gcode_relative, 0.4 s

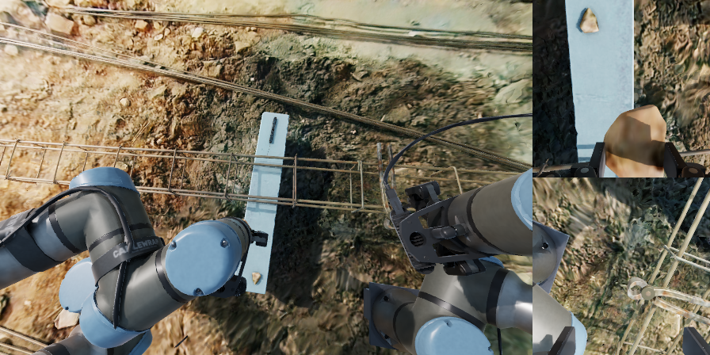R 215 -308 234, 5 -13 -99, 92 39 -1, 87. L 163 63 138, 12 9 -99, 1 100 10, 51. Camera 142 -47 689, 30 11 -95, 14 -99 -7

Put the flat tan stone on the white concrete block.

T1 G91 G1 X0.0 Y0.0 Z0.0 A0.0 B0.0 C0.0 S87.6
T2 G91 G1 X30.8 Y-34.2 Z-95.6 A0.0 B0.0 C0.0 S12.1
